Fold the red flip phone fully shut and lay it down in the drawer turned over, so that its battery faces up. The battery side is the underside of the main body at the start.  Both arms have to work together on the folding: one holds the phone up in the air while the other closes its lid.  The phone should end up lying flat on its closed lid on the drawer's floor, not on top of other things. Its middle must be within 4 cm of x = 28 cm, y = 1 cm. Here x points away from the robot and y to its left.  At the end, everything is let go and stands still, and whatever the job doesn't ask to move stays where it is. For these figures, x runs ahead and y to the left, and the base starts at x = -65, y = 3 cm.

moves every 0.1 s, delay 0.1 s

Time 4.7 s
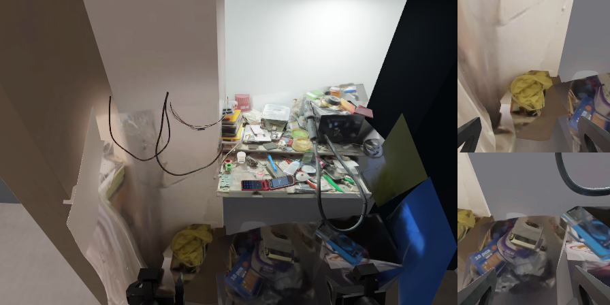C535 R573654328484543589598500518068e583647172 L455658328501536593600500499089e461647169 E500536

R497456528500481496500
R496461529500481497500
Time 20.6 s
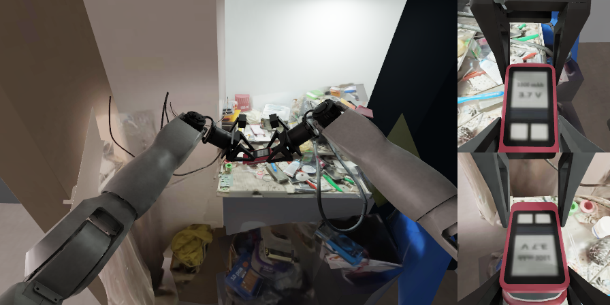C535 R530609400429570506507499600052e611595299 L520609400587549494493501400051e434598303 E500536

R499498503 L498503502
R499497503 L498502502
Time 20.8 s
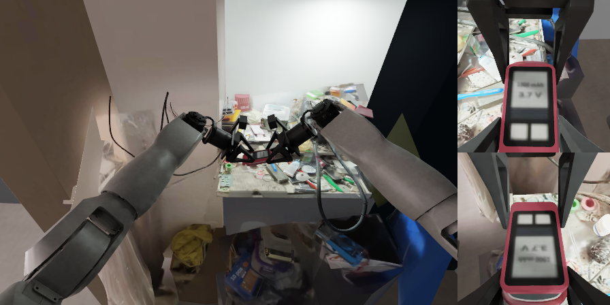C535 R530610400431572506507499600052e610594300 L520610400586551494493501400051e434597303 E500536

R499498503 L498503501
R499499503 L498503501
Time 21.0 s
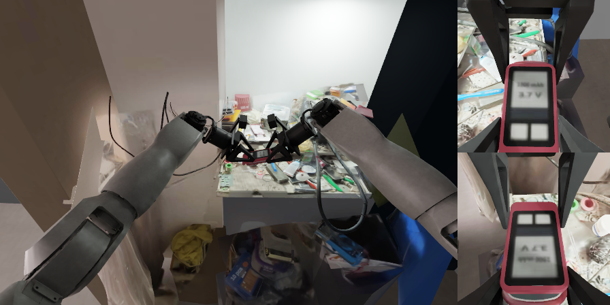C535 R530610400431572506507499600052e610594300 L520610401586551494493501400051e434597304 E500536

R500498503 L499503501
R500498502 L499503501
L500502501
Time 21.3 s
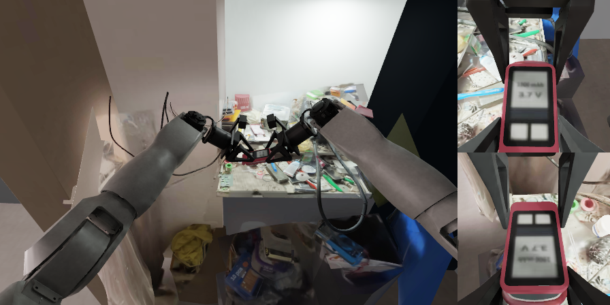C535 R530610400431572506507498600052e610594300 L519610401586551495493501400051e434597303 E500536

L500502501
hold
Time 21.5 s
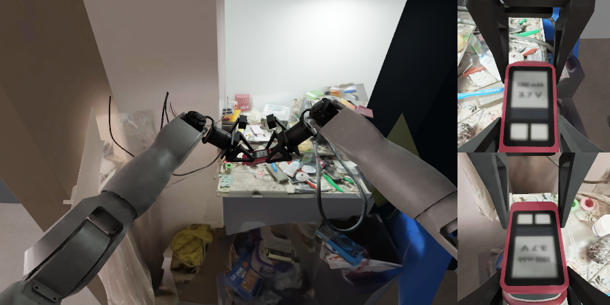C535 R530610400432573506507498600052e610594300 L519610401586551495493501400051e434597304 E500536

hold
hold
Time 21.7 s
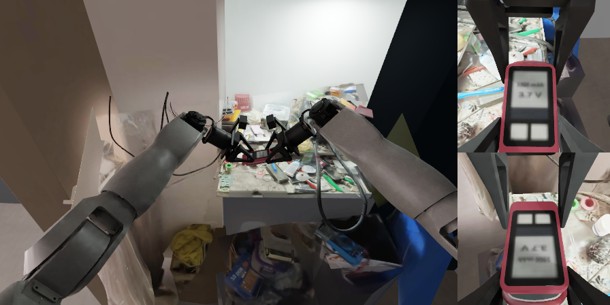C535 R530610400432573506507498600052e610594300 L519610401585552495493501400051e434597304 E500536

R500500500500500500518
R500500500500500500518
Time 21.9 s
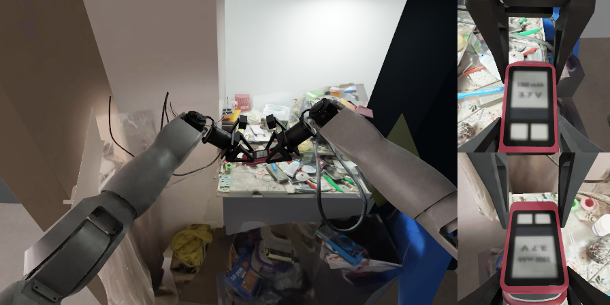C535 R530610400432573506507498600053e610594300 L519610401585552495493501400051e434597304 E500536

R500500500500500501514
L502495497
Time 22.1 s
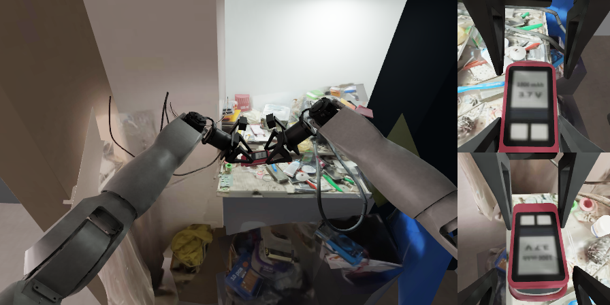C535 R529609400432573507507497600067e610593300 L518612402584554496495500400051e434597304 E500536

R501503499 L501495498
R500502499 L501497499
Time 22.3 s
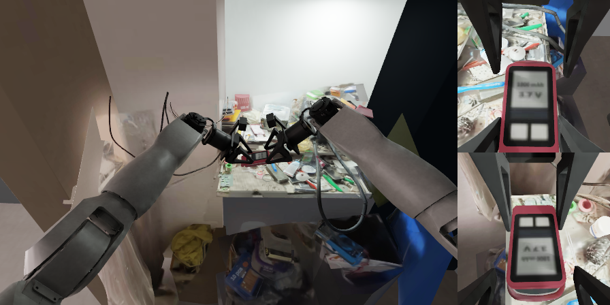C535 R530609400432573507507497600068e610593300 L519612401585553496495500400051e434597303 E500536

L500498499
R506496499 L497507500500500504490
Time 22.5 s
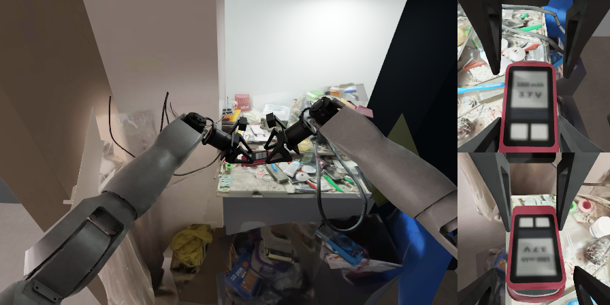C535 R529609400432573507507497600068e610593300 L519612401585553496494500400051e434597303 E500536

R511492499 L494517501500500508490
R517489497 L490528502500500512490
R523488497 L490533501500500512490
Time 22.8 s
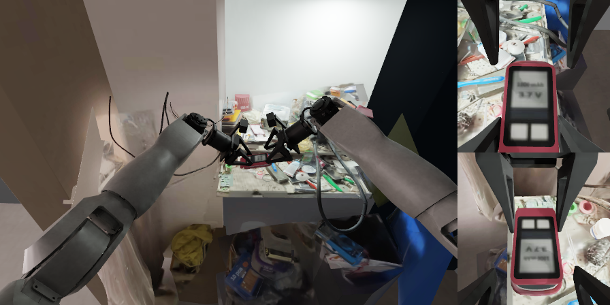C535 R530608400431572506506497600068e611593300 L518616401581558495494501400051e433597304 E500536

R521490498 L492528501500499510490
R521492497 L494528501500499508490
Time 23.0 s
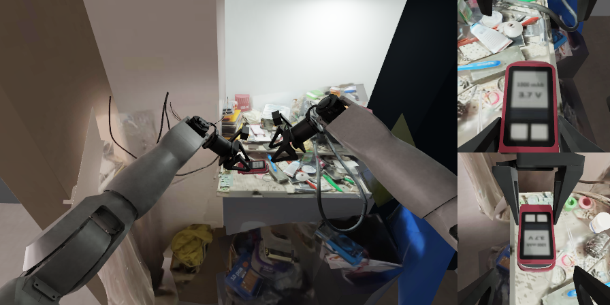C535 R534606399431572507507497600068e613592299 L516622401576564495493500400051e433596304 E500536

R518493495 L495529502500500507490
R517494495 L494528503500500506490
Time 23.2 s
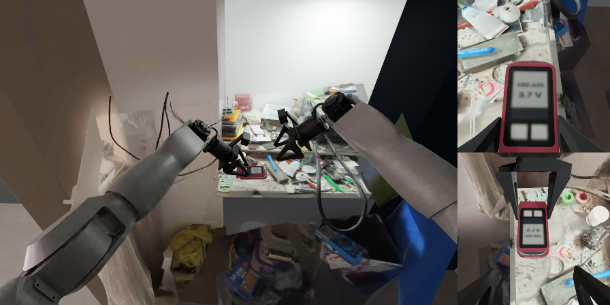C535 R538604399431573507507497600068e616592298 L515627401573568495494499400051e434597304 E500536

R513497498 L497518501500499503490
R513498497 L501513500500500502490
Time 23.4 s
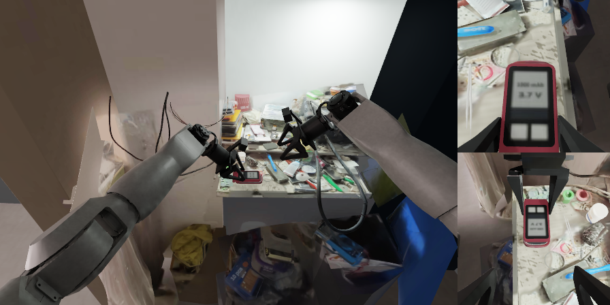C535 R540603398431572507507497600068e617591298 L512632402571571495494498400051e434597304 E500536

R514498495 L501514500
R514498494 L501513501
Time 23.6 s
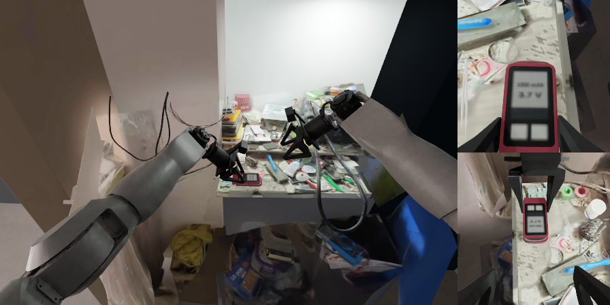C535 R542603398432573507507497600068e619591297 L512635402570571495495498400051e434598303 E500536

R516499497 L500513500
R511501497 L499510500
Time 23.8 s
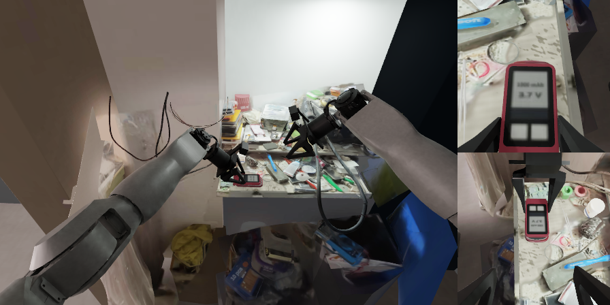C535 R545601397432572507507496600068e621591296 L513636402570571495494499400051e435598304 E500536

R507501497e509495496 L500508500
R506500496e509495496 L501508500
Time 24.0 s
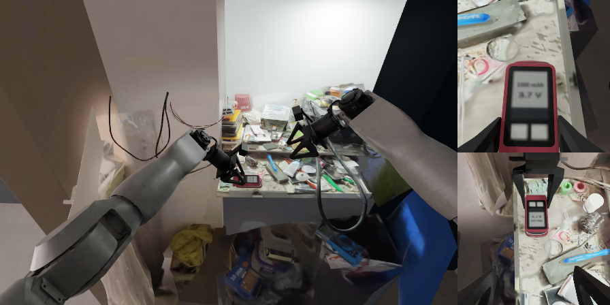C535 R547601397431572507507497600068e622590295 L512638402570571495494499400051e435598303 E500536

R511500497 L501508499
R511499498 L501508499500500502490
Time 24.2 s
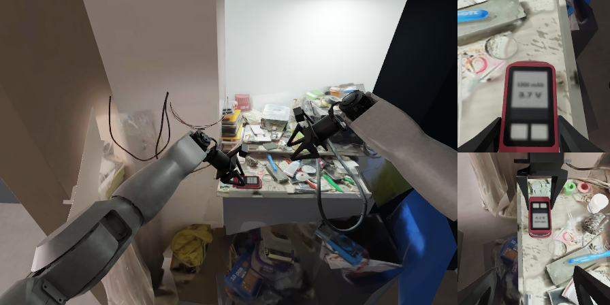C535 R547602396431572506507498600068e623590295 L512639402570571495494499400051e436599303 E500536

R509500498 L500507500
R505500499 L500507500
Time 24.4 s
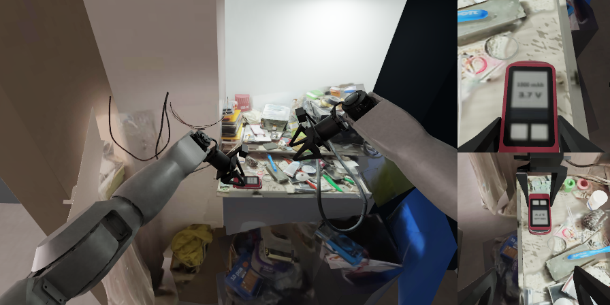C535 R549602396431572507507497600068e624589294 L513639402570571495494499400051e436599303 E500536

R503500499 L500506500
L500506499
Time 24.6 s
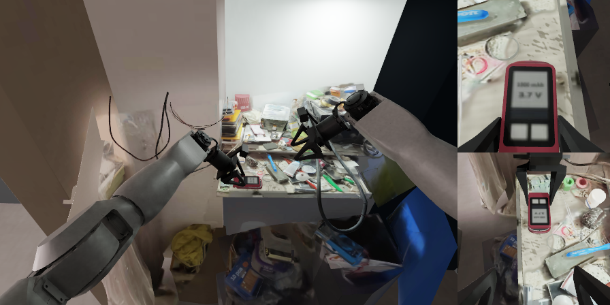C535 R550602396431572507507497600068e625589294 L513639402570571495494499400051e436599303 E500536

L500506499
L499506499
L499506499
L499505499
L500505499
L500505499
